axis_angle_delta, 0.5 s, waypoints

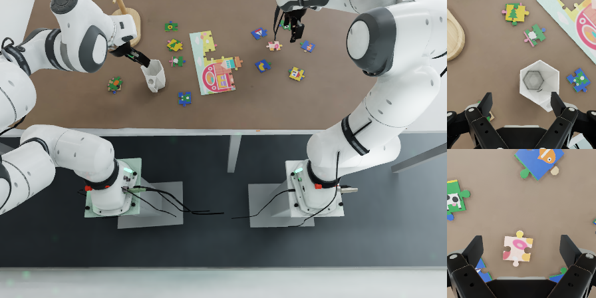R 554 -311 68, -1 -2 -100, -98 -21 1, 87. L 359 268 144, 27 -18 -95, -52 -85 1, 88. Camera -250 -27 913, 33 -1 -94, 0 -100 1

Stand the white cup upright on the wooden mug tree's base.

right position: -0.3 1.8 -3.2; rotation: 0.12 -0.10 -0.99 7.6
left position: -0.4 0.1 0.2; rotation: -0.27 -0.91 -0.31 1.2
